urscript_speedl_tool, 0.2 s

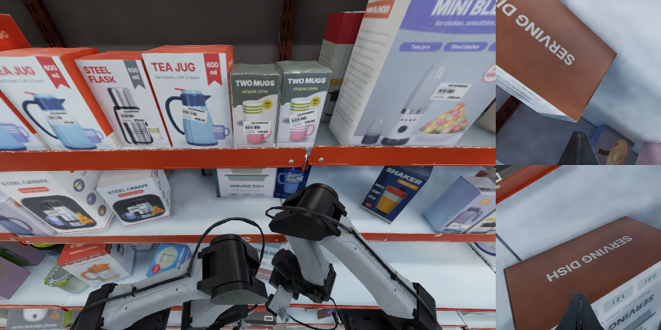R 91 742 237, -39 88 29, -81 -47 35, 0. L -61 744 236, 24 65 72, -82 53 -21, 0. Camera 883, 0 64 77, 100 1 0

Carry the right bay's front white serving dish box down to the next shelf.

speedl(in_tool([-0.040, -0.037, 0.005, 0.06, -0.06, 1.14]), a=5) # right
rq_move(255) # right
speedl(in_tool([-0.025, 0.013, 0.040, -0.08, 0.00, -0.99]), a=5) # left
rq_move(255) # left
